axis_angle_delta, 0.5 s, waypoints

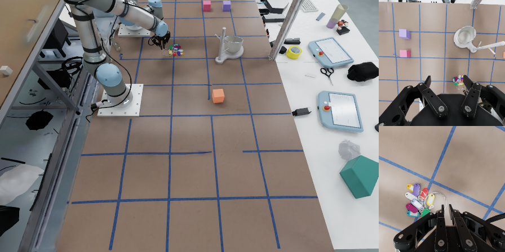R 237 46 64, 0 0 -100, -91 -42 0, 17. L 506 257 391, 12 -1 -99, 4 -100 2, 88. Camera 424 -1117 998, 0 49 -87, 100 -1 -1

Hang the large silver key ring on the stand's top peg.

right position: -0.7 0.7 -5.3; rotation: -0.04 -0.01 -1.00 1.0; gripper: 1.6
